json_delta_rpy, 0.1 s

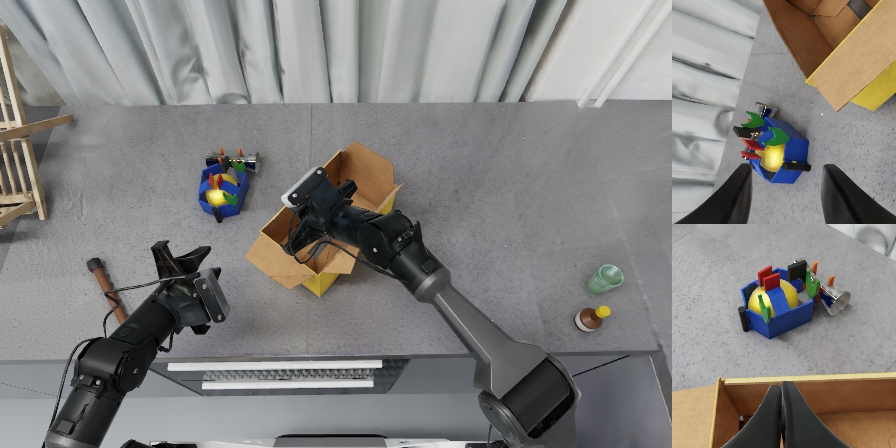R 396 58 191, 53 63 -57, 76 -64 0, 0. L 294 196 193, 83 -29 -48, -55 -25 -80, 35. Camera 6 -14 864, 47 0 -88, 0 -100 0

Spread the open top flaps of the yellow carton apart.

{"left": {"position": {"x": 1.1, "y": 0.2, "z": -0.9}, "rotation": {"roll": 0.4, "pitch": -0.4, "yaw": 0.1}, "grip": 0.36}}
